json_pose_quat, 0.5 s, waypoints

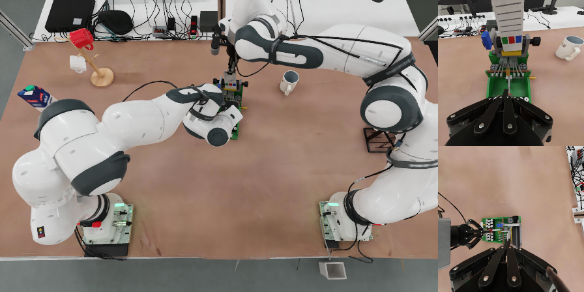R 546 -23 269, 0 15 -99, 99 -14 -2, 2. L 428 1 112, 66 -9 -74, -13 -99 0, 0. Camera -88 20 1054, 35 1 -94, 0 -100 -1
{"right": {"position": [0.546, -0.023, 0.269], "rotation": [0.056, -0.752, -0.655, -0.052], "gripper": 0.002}, "left": {"position": [0.428, 0.001, 0.112], "rotation": [0.023, 0.932, -0.062, 0.356], "gripper": 0.000}}

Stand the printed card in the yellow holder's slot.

{"right": {"position": [0.551, -0.022, 0.264], "rotation": [0.054, -0.748, -0.659, -0.056], "gripper": 0.000}, "left": {"position": [0.428, 0.001, 0.111]}}
